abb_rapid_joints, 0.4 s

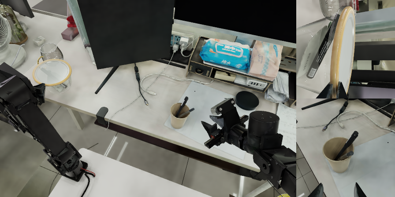R joints 30 59 32 -2 -21 -13, 258 -84 168, 51 72 -48, 81 -58 0, 34. L joints 74 101 26 58 61 -68, 235 592 92, 96 22 -18, 20 -8 98, 6. Camera -137 -28 726, 58 23 -78, 36 -93 0
T_ROB_R: MoveAbsJ [29.6,59.1,31.7,-1.9,-21.1,-12.8], vmax, fine, tool0;
T_ROB_R: g_MoveTo 33.8;
T_ROB_L: MoveAbsJ [74.5,101.2,26.1,58.0,60.7,-67.8], vmax, fine, tool0;
T_ROB_L: g_MoveTo 6.1;

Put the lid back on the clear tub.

T_ROB_R: g_MoveTo 33.5;
T_ROB_L: MoveAbsJ [74.6,103.4,25.7,60.7,60.7,-67.7], vmax, fine, tool0;
T_ROB_L: g_MoveTo 0.0;
